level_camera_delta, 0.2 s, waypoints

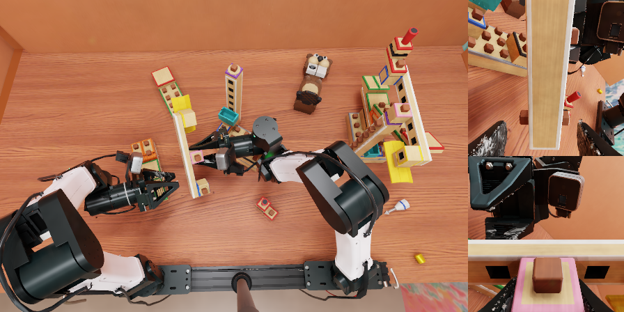R -98 638 236, -98 -1 -19, -12 -71 69, 30. L -158 661 171, 92 20 34, 37 -70 -61, 52. Camera 796, 0 94 34, 100 0 0

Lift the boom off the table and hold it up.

R502506499496501498470 L500498503502499500499
